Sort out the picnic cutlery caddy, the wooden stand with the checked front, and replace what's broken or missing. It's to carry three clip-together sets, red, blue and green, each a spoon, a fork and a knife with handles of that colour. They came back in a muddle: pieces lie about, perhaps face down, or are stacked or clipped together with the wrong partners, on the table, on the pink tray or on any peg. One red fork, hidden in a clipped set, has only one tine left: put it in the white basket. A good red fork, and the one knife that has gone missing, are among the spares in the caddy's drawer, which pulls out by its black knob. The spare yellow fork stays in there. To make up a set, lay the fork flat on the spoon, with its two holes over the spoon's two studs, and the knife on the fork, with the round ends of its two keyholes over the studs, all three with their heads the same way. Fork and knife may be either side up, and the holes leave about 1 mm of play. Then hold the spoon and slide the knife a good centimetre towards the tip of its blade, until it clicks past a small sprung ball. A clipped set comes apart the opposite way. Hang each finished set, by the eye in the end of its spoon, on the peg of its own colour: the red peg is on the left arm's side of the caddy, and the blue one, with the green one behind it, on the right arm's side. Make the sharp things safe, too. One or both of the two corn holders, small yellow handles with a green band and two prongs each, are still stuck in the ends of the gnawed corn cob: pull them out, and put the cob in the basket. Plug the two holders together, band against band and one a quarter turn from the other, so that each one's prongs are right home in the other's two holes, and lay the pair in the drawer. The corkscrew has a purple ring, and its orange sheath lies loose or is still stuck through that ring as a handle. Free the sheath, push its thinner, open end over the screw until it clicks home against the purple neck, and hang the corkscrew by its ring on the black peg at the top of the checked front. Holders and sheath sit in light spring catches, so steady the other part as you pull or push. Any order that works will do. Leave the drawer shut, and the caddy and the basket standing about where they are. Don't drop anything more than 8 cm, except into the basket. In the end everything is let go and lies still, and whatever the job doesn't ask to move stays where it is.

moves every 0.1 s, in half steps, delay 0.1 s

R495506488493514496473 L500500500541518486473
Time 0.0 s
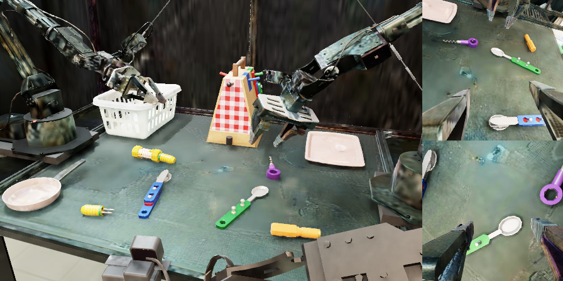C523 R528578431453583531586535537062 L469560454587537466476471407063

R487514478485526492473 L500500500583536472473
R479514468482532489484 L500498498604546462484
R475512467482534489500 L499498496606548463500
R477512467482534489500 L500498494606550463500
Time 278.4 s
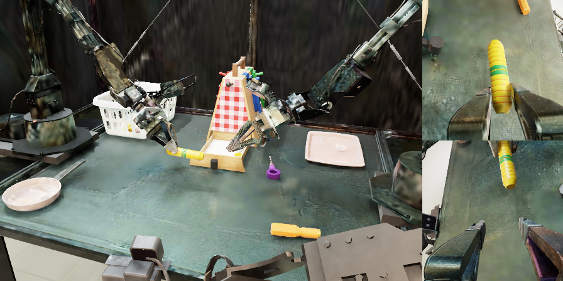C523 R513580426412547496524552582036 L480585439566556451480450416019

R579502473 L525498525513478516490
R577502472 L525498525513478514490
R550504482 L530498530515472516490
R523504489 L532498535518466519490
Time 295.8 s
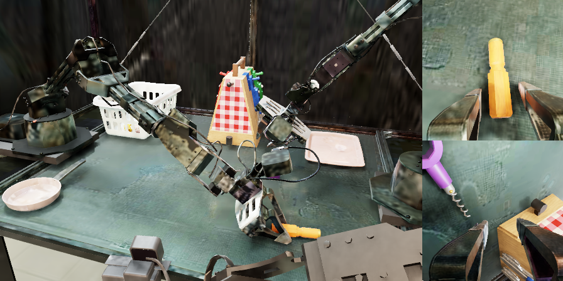C523 R535592468457585531419449528031 L535603388575564487485498401039

R509500455492476457500
R509500457492476457500
R510498459493478455500
R512500462495478453500
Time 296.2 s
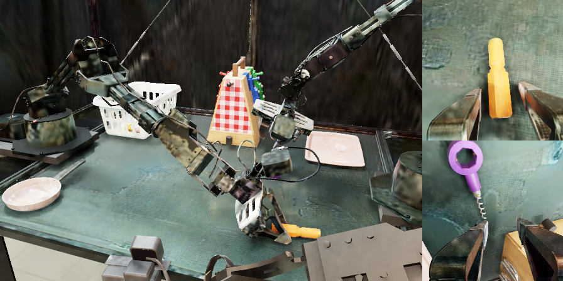C523 R538591461476594523406472518031 L535603388575564487485498401039

R512504460496478451500
R510504461495478453500
R507506473498486468500
R501516486498492483500
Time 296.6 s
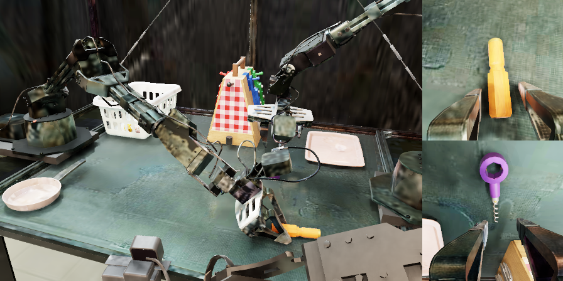C523 R539589455499598519400498506031 L535603388575564487485498401039

R500524494498496491500
R499528496498498493500
R499528496
R501528494
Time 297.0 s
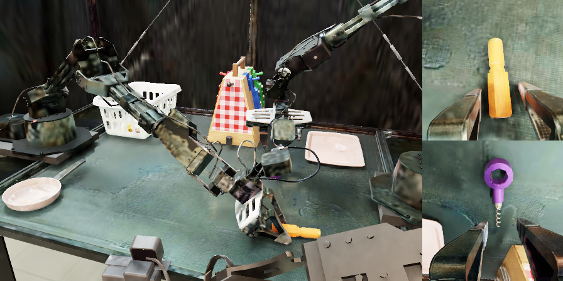C523 R539591455501598519400500506031 L535603388575564487485498401039

R503528495
R506528493
R506524493
R508520494497500495500
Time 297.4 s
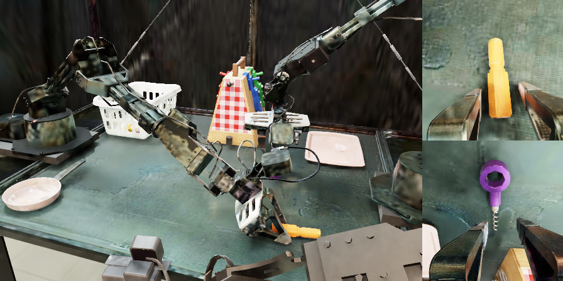C523 R538594455500598520400499505031 L535603388575564487485498401039

R508518494
R508516492498498493500
R508514492498498493500
R508514492498498493500
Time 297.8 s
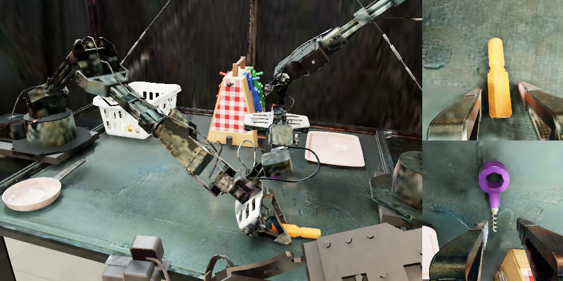C523 R538594455500598520400499505031 L535603388575564487485498401039

R508512494
R503508495
R501504496
hold
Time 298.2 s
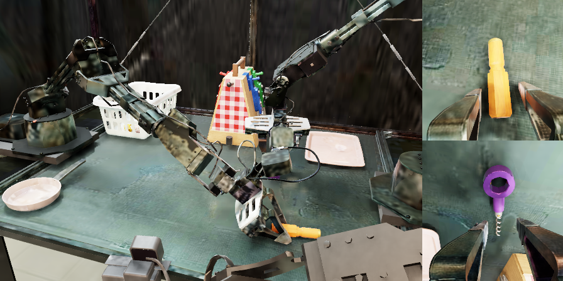C523 R539596455502598519400501505031 L535603388575564487485498401039

hold
hold
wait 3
R500512500 L500500498500500500461
R500524498 L500502500500500502461
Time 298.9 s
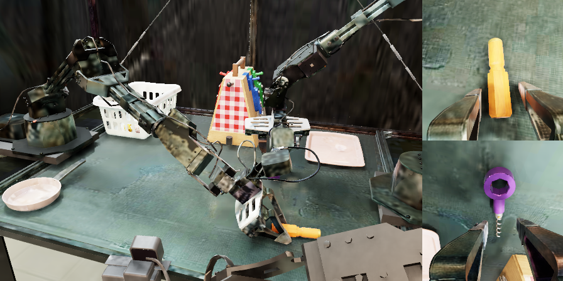C523 R539596454503598519400502505031 L535603388575564487485498401032

R501530496 L502500500500500500475
R499524498 L500500498500500500480
R500518500 L500500498500500500480
R500516500 L502498499498500500480
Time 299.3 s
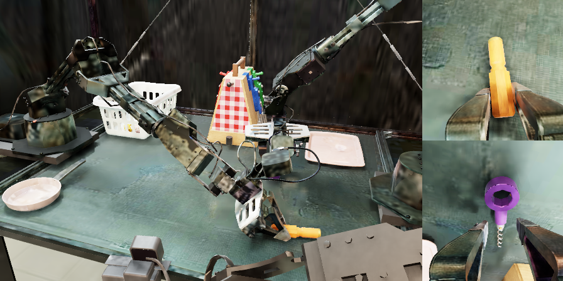C523 R540601454503598519400502504031 L535603388575565487485498401021

R500516500
R500518500
R500518502
R500512502
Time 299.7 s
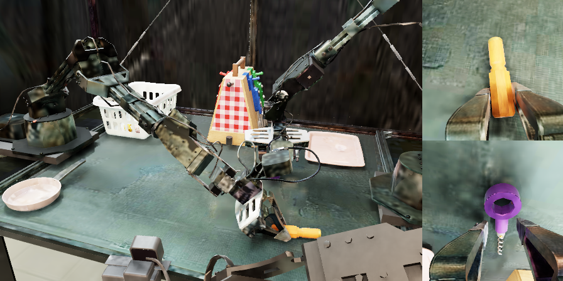C523 R540604454503598519400502504031 L535603387575565487485498401021

R500504502
hold
hold
hold
R502502500500502500468 L500480500
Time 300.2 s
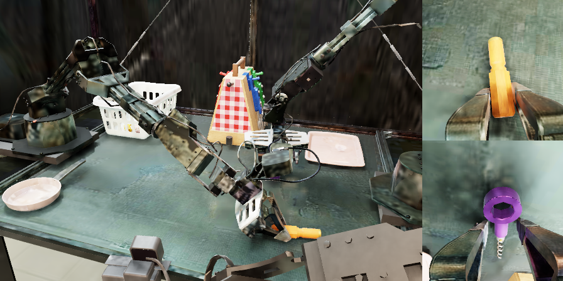C523 R539605454503598519400502504031 L535603387575564487485497401021

R502502500500502500468 L500466500
R502500500500500500482 L500458500
R500500502500500500487 L500458500
R500500500500500500487 L502448499
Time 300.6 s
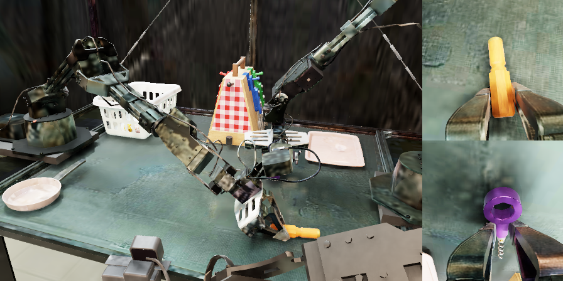C523 R540605454503598519400502505013 L534603388574566488485498401021

R500500500500500500487 L505444497
L505444497
L503446497
L505444497
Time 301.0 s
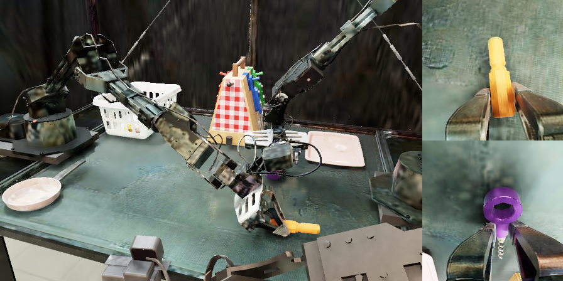C523 R539605454503598519400502505013 L534600388574566488485498401021

L505444497499502496490
L505444495
L505448495498500493490
L507454496498500493490
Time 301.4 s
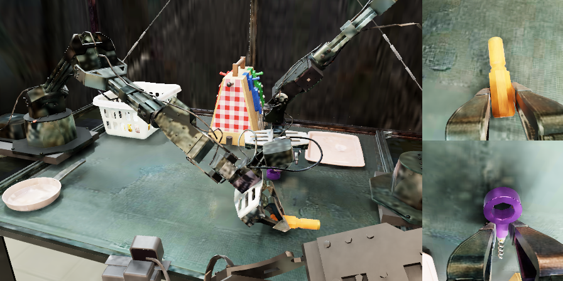C523 R539605454503598519400502505013 L534598388574567488485499401021

L507458498497500495490
L505460497497500495490
L505460497497500495490
L505460497497500495490
